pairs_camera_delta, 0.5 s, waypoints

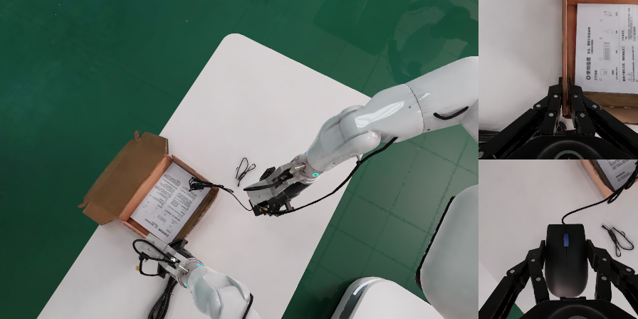R 66 118 1073, -34 41 85, -39 -88 27, 57. L -221 257 1132, -46 -3 89, 54 -81 24, 6. Camera 1191, 0 -29 -96

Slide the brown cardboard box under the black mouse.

R: position x=+0 y=+0 z=+0 rotation rx=+0.0 ry=+0.0 rz=+0.1 grip=-41 | L: position x=+15 y=-5 z=+0 rotation rx=-0.3 ry=+0.4 rz=+0.1 grip=-6
